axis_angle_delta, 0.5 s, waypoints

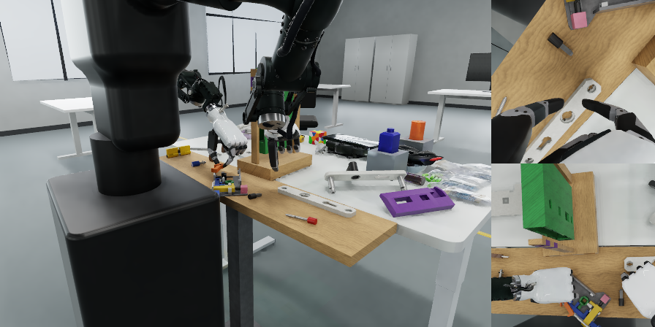R 284 -177 92, 13 13 -98, 67 72 18, 20, tips -3 116 203, -4 157 209, -13 120 143, -34 125 145, -52 130 146. L 226 6 62, -29 -5 -96, 24 -97 -2, 19, tips 11 116 205, 12 156 209, 20 120 144, 41 126 145, 59 131 145. Camera -231 -769 348, 55 78 -30, 81 -58 -1

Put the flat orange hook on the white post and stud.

right position: 0.0 0.0 0.0; gripper: 2.6; thumb: 0.0 0.0 0.0; index: 0.0 -0.1 0.0
left position: 0.3 -0.9 -1.6; rotation: 0.15 -0.85 -0.50 1.4; gripper: 0.0; thumb: 0.0 0.0 0.0; index: 0.0 0.0 0.0
